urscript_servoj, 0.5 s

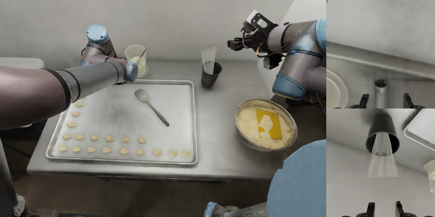R joints 67 -86 112 -155 -50 -37, 662 -252 321, 70 41 -59, -50 87 0, 30. L joints 75 -55 92 -144 -81 -25, 754 285 63, 34 8 -94, -22 98 0, 50. Camera 87 -8 752, 53 3 -85, 4 -100 -1
servoj([1.1731, -1.4926, 1.9545, -2.7085, -0.8744, -0.6513]) # right
rq_move(167) # right
servoj([1.3054, -0.9647, 1.6014, -2.5112, -1.4118, -0.4435]) # left
rq_move(109) # left

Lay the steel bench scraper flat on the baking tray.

servoj([1.1733, -1.4910, 1.9558, -2.7091, -0.8745, -0.6511]) # right
servoj([1.3715, -0.8972, 1.5107, -2.5434, -1.5422, -0.3792]) # left
rq_move(112) # left
